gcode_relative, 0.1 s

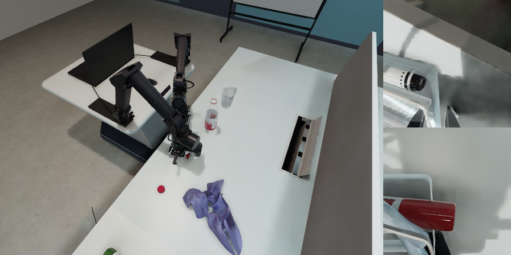R 367 -328 16, 1 -2 -100, 31 -95 2, 3. L 304 -189 16, 29 -32 -90, -28 87 -40, 17. Camera 627 -660 792, -30 52 -80, 86 51 0

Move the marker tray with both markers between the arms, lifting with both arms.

T1 G91 G1 X0.0 Y0.0 Z0.0 A0.0 B0.0 C0.0 S0.0
T2 G91 G1 X0.0 Y0.0 Z0.0 A0.0 B0.0 C0.0 S16.3
